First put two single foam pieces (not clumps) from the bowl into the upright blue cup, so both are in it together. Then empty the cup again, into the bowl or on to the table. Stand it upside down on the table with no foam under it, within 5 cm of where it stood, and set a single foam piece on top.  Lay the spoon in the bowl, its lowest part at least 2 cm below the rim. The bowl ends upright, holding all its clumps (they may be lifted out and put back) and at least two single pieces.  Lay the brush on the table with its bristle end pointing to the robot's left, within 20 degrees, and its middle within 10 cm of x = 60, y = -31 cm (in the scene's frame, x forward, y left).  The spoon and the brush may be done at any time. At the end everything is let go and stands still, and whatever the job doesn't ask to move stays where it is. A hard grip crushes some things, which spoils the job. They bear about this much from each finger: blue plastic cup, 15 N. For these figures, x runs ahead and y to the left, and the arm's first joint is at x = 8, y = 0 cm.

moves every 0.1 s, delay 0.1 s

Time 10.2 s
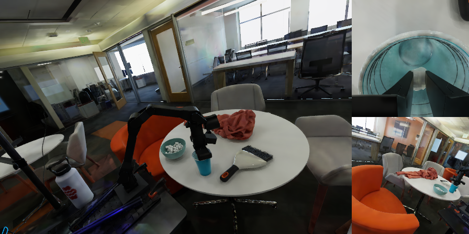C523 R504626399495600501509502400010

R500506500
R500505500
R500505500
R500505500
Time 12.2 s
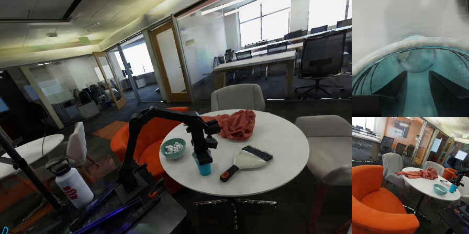C523 R504632399495600501508502400022

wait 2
R501488500
R503461500
R501439500
R497446500
R497474500
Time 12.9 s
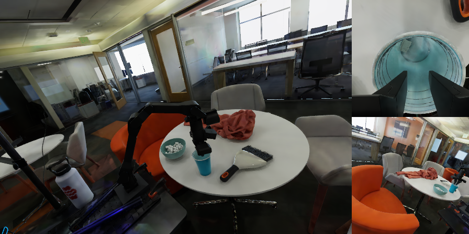C523 R505616399496600501508502400022

R499495501
hold
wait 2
R498501507500498500500
R489505524500493500500
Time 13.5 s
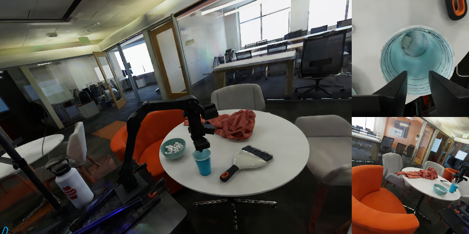C523 R504612399495600501508502400022

R476509547500486500500
R462513562500481500500
R449515567500478500500
R439518563500477500500
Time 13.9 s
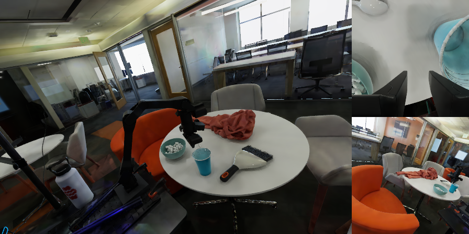C523 R492616418495600500528502404022

R434519552500477500500
R438517539500480500500
R449514526500484500500
R468510513500490500500
